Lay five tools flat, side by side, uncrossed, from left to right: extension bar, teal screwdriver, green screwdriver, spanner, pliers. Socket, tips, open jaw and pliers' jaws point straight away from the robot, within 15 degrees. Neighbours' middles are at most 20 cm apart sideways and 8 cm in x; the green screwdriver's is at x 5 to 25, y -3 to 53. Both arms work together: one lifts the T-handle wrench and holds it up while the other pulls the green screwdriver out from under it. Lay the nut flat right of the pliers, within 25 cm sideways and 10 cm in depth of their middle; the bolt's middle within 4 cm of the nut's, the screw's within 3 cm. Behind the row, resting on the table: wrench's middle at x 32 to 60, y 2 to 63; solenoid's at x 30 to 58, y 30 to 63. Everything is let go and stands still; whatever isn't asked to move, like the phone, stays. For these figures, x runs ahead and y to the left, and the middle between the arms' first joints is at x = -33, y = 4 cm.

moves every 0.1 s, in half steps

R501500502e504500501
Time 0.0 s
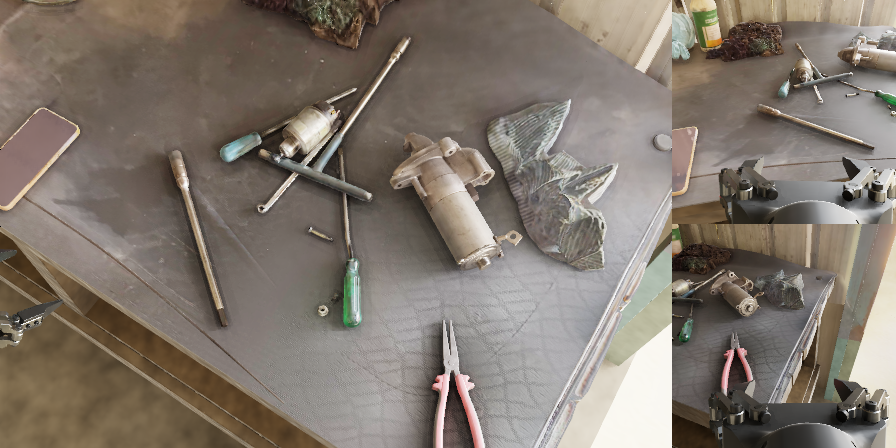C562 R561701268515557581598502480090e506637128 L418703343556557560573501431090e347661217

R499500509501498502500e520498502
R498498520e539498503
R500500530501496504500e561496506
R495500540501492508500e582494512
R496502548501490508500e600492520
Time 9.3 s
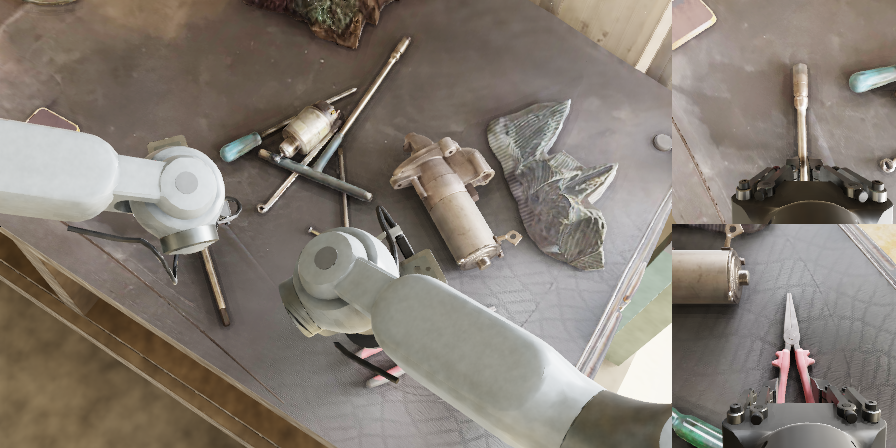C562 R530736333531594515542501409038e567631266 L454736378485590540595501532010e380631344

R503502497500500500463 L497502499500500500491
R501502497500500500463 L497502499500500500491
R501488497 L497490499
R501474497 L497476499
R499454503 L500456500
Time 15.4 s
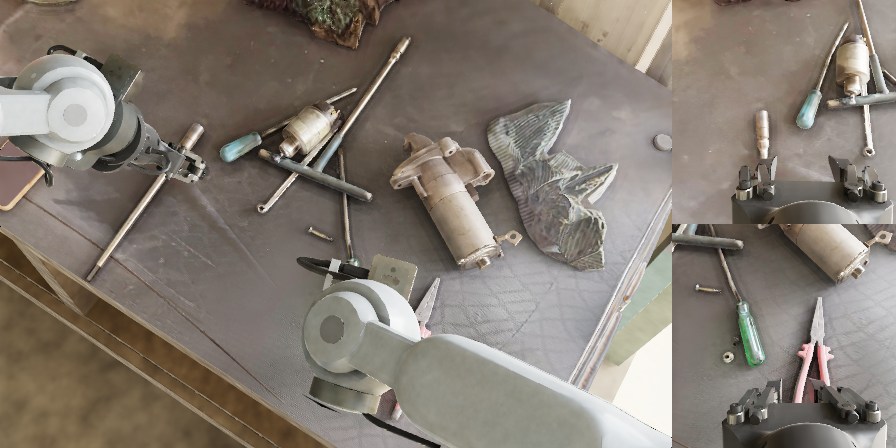C562 R517725331509594532596500472031e575618257 L455721393525589539584500446061e361615337

R469496521502486499500 L549500532504504499500
R471498519502486499500 L552502528502504499500
R471498519501484502500 L553502530502504499500
R472500516500484500500 L552500528502504499500
R475498519502486499500 L550500529502504499500e552490522
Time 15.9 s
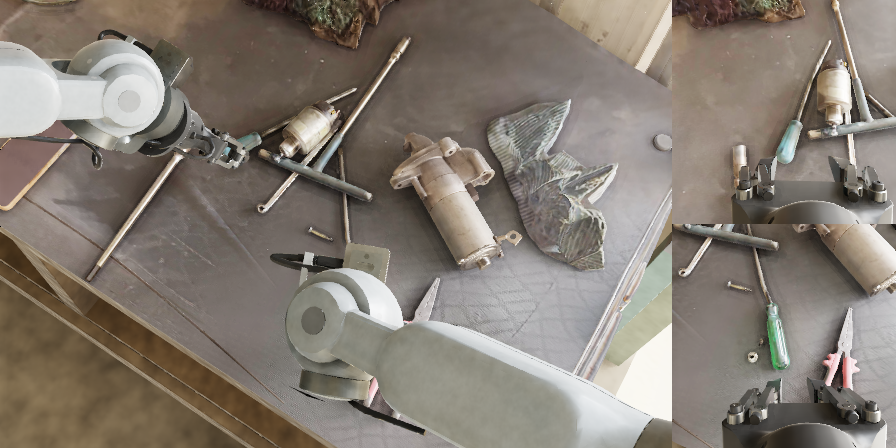C562 R510725335505594533599500484031e572618261 L468722399527588539582501442061e373615343

R471498519500486500500 L552500528501504497500e554488521
R472500516500486500500 L549500532504504499500
R472498518502486499500 L547502532504504499500
R474498516502486499500 L546502528
R477500514500488500500 L539500527502504499500
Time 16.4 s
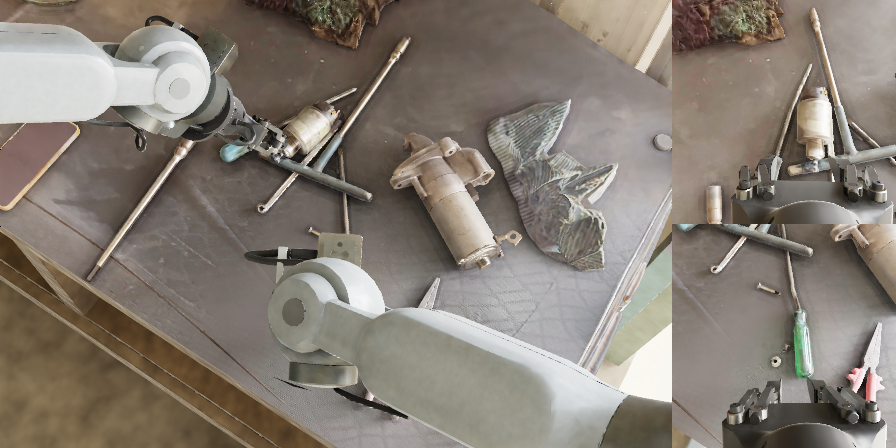C562 R503725338501594534600500496031e569618265 L480722405530587539579500439061e385615347

R482500510500492500500 L533498520e539488510
R490498508 L515498514e529480505
R491498505500494500500 L513496512
R490498508500494500500 L513498514502502499500
R493498509 L517498511
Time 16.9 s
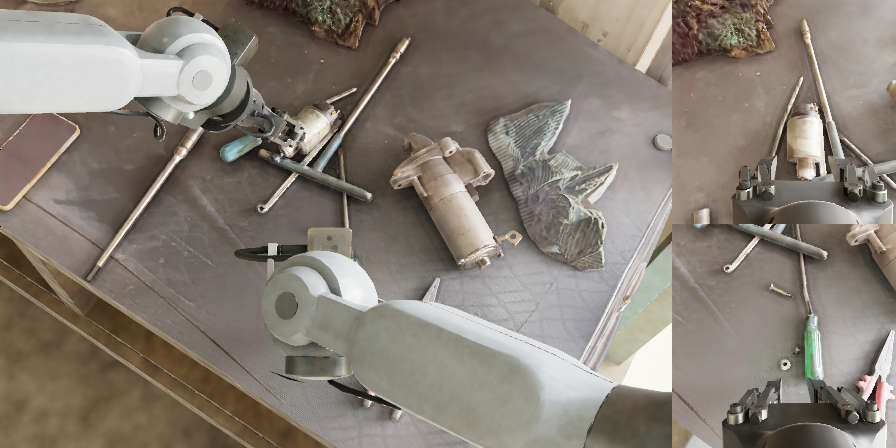C562 R501725340500594534600500500031e568618267 L486722408531586539578500437061e392612348

R492498507500496500500 L510502509
R491498505e494486508 L511500507e524484502
R494498506502496499500e494484508 L513500506e527480503
R496496506 L510496511
R495498504500496500500 L508498512503502501500
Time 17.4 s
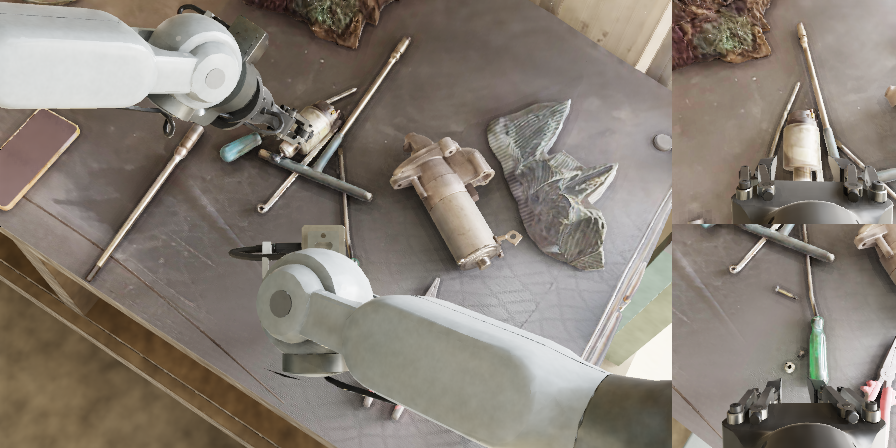C562 R499726340499594534600500503031e567617269 L489722409531586539578500437061e396611349

R495498504 L505498507
R499498503
R499496503
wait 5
R499518509 L505514507
R497538516 L509528514
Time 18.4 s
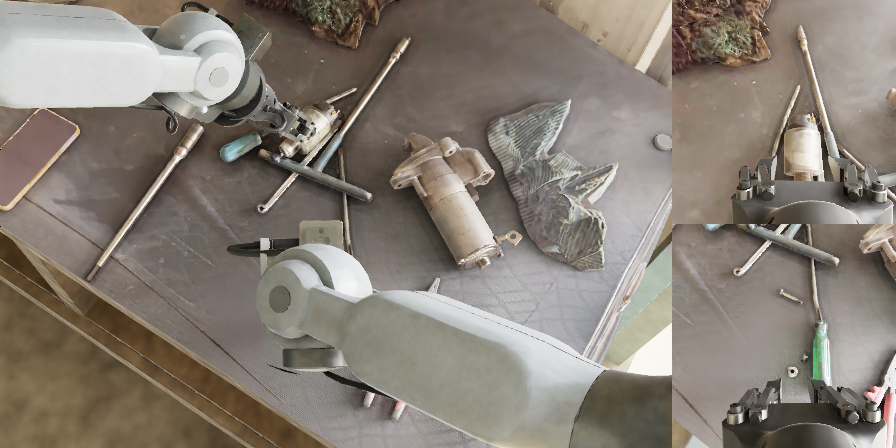C562 R499727342498594534600501504031e566617269 L489724411532586540577501436061e398612349

R501550515 L513538514
R500548511 L512538517
R500538511 L512532515
R500530506 L509528514
R499520504 L508520510
